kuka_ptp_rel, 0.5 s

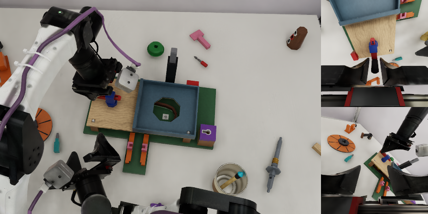R joints 78 130 68 65 55 -38, 254 166 103, 92 39 1, 31 -75 58, 90. L joints -18 127 121 -83 19 88, 405 152 109, -10 -32 -94, -96 27 1, 36. Camera -12 22 863, 44 -4 -90, -1 -100 4

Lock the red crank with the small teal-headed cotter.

R: GRIP(91.0)
L: PTP_REL {A1 -0.33, A2 0.16, A3 0.25, A4 -0.14, A5 0.62, A6 0.32}
L: GRIP(37.8)
